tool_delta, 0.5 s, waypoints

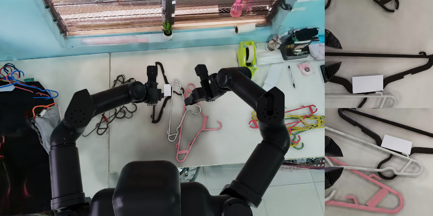R 122 1102 498, -44 90 4, 86 41 30, 17. L -54 1101 527, 1 94 34, 100 0 -3, 21. Camera 1162, -1 92 39, 100 1 0

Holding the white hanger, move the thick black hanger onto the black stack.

R497507516500500500501 L498498518500500500501
